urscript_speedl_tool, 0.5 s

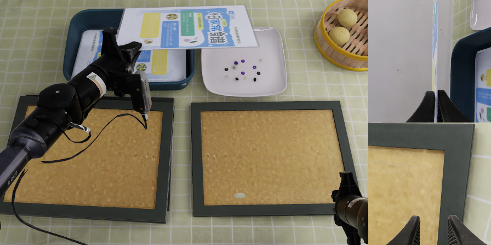R 342 791 165, 10 93 35, 8 34 -94, 20. L -100 614 450, 47 36 81, 3 91 -42, 1. Camera 866, 0 91 41, 100 0 0

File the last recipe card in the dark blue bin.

speedl(in_tool([0.000, 0.000, 0.000, 0.00, 0.00, 0.00]), a=5) # right
rq_move(203) # right
speedl(in_tool([-0.105, 0.004, 0.015, -0.01, -0.01, 0.01]), a=5) # left
rq_move(255) # left
